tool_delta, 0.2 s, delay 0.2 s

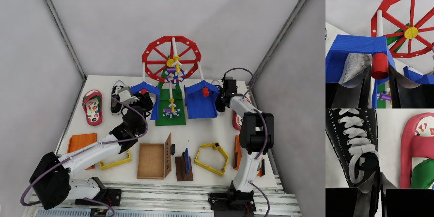R 397 864 645, 26 72 64, 96 -21 -16, 4. L -68 631 504, -6 -1 100, 83 -56 5, 26. Camera 931, 2 82 57, 100 -3 0

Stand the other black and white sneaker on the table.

R491497512500500500496 L500500500500500500474
